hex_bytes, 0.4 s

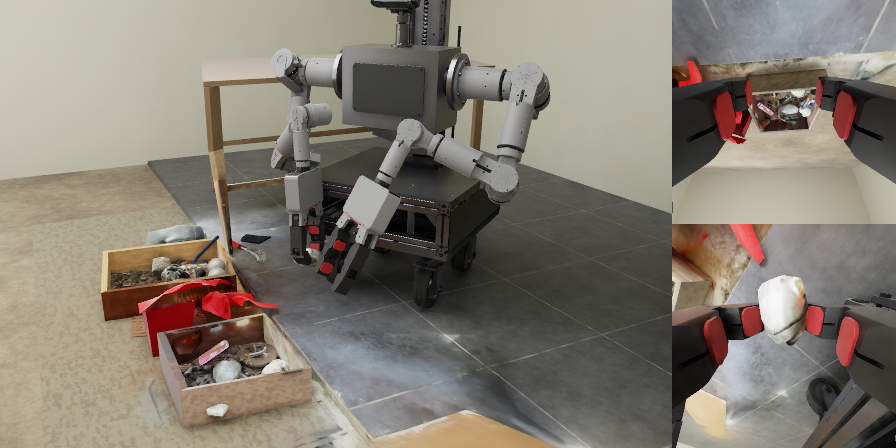R -83 781 1810, 6 99 -10, 38 7 92, 34. L -12 717 1532, -46 86 -20, 34 -4 -94, 106. Base. Camera 949, 0 34 94, 100 0 0

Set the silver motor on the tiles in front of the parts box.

800800800800800800C6170F8426B080C8947E30007FB800809
